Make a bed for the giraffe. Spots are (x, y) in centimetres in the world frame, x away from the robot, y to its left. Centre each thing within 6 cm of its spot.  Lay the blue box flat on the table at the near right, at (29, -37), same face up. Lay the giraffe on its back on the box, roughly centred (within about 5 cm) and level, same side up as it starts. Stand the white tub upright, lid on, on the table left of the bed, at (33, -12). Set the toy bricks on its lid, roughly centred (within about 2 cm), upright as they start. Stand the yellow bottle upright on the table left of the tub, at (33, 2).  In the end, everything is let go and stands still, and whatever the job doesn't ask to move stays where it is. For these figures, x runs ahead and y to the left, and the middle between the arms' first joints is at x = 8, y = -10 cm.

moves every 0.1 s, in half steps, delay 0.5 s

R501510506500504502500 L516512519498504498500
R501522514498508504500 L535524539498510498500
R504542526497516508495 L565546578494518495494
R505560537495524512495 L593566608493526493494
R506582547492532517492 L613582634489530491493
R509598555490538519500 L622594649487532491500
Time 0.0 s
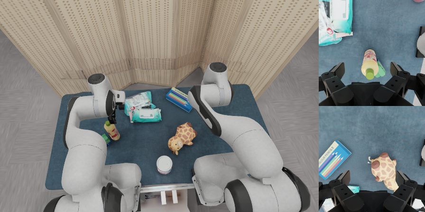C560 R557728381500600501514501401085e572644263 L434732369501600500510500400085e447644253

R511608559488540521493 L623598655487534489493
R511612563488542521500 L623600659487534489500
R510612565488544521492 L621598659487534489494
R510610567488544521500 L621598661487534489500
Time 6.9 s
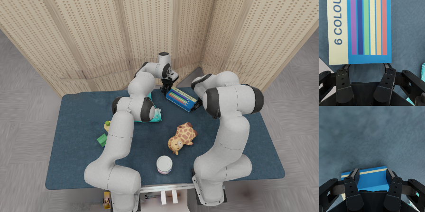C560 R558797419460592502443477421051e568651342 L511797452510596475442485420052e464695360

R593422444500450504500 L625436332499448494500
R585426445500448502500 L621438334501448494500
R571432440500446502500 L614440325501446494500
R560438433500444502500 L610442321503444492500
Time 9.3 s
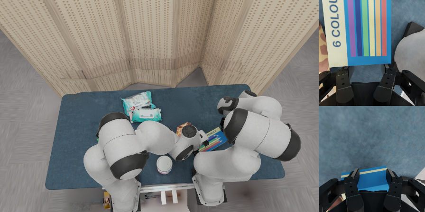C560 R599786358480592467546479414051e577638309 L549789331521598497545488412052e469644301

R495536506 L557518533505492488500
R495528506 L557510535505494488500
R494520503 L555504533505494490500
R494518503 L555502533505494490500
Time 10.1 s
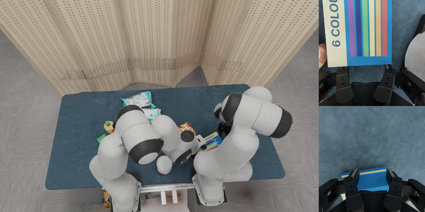C560 R600799357480592466546478414051e579642324 L549801330522598496546486412052e478650311

R496510500 L555502533505492490500
R496508500 L555502533505492490500
R496506498 L555502533505492490500
R496504498 L555502533503494490500
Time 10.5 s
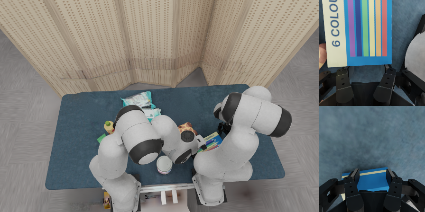C560 R600800358480592465546478414051e579643326 L549801330522598496545487412052e478650311

R498504498 L555502535503494490500
R498502498 L555500535503494490500
R498502498 L555500535503494490500
R512502505 L536500523503494490500
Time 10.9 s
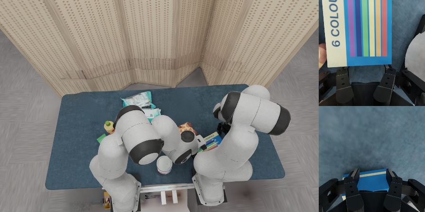C560 R599801358480592465547478415051e579643327 L549801330522598496546487412052e478650311

R525502512 L517500514503494490500
R535502517 L506496501503494490500
R544500522 L495494492503494490500
R542468520 L498470496503494492500
R539436515 L505444506503492492500
R547396518502504500500 L512404519505492492500
R558362523506504499500 L514376523505492494500
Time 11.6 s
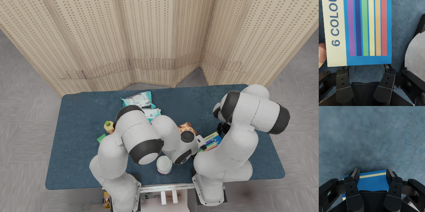C560 R600802359481592465548477415051e579644328 L549801328523597497545486412052e477650311

R585336539518506496512 L501358532502490498500
R608324550529510494512 L490350541504490502500
R630324555535512493519 L457376575503478514514
R642330554535512493510 L435404603502468522514
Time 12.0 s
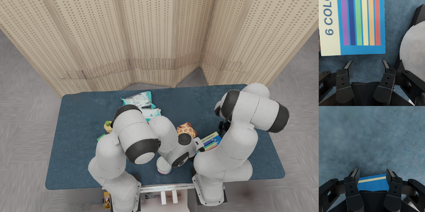C560 R604797362480591464548477415051e579643325 L548796326525597497545485412052e472646306

R644340553533510493518 L419434621499458530524
R640350550531508495509 L417456629497454532514
R617376540524506496512 L442468611496460526519
R594400530518506498500 L466472591496466518510
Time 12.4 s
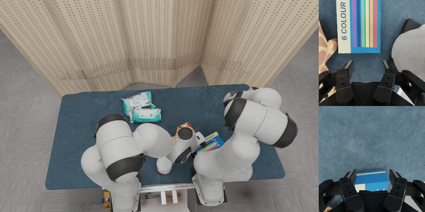C560 R615779371480595475545487412063e579639313 L545781330522598498548487413056e463641294

R561434511510504499500 L499476560497476508500
R536460497 L519482536498486502500
R521476488 L532486523496490498500
R517484483 L535488517496492496500
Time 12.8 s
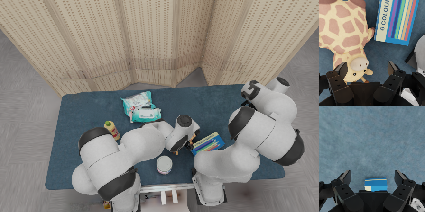C560 R634758381482598493542501409082e579638304 L528774346504600501565498424082e458639284

R517484483 L537488517497494494500
R517484483 L536488519497494494500
R517484485 L533488517497496494500
R515486487 L523492514
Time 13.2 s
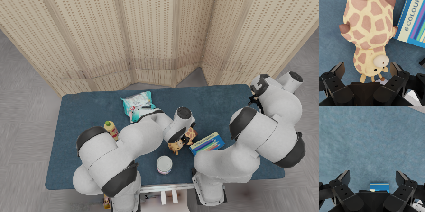C560 R639752385484599498541505409085e580638303 L523773351497600501570503429085e458639286

R509492493 L513496507
R500496496 L504500502
R496498498
R496498500 L498500496
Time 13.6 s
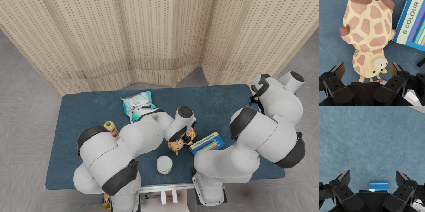C560 R640751384483598498540505409085e580638303 L526772352499600501571501430085e458639287

R496498500 L498498496
R496498500 L498498496
R496500500 L498498496
R496500500 L496498498
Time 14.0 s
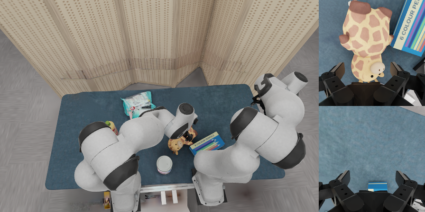C560 R642751383482598498540505408085e580638303 L528772354501600499572499431085e458639290

R496502498 L496498500
R496502498 L494498499
R496502498 L494498499
R496502498 L494498499
R496502500 L496498500
